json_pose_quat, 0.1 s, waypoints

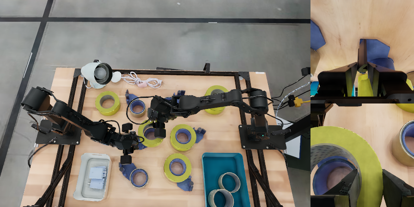R 31 48 101, -1 58 -81, 100 4 1, 25. L -73 116 43, 2 -57 -82, 100 4 -1, 19. Camera -305 20 1040, 42 1 -91, 2 -100 0
{"right": {"position": [0.031, 0.048, 0.101], "rotation": [0.217, -0.660, -0.686, -0.217], "gripper": 0.025}, "left": {"position": [-0.073, 0.116, 0.043], "rotation": [0.215, 0.659, 0.690, -0.210], "gripper": 0.019}}

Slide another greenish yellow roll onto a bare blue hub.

{"right": {"position": [0.031, 0.048, 0.079], "rotation": [0.218, -0.658, -0.688, -0.216], "gripper": 0.000}, "left": {"position": [-0.073, 0.117, 0.042], "rotation": [0.213, 0.658, 0.692, -0.207], "gripper": 0.000}}
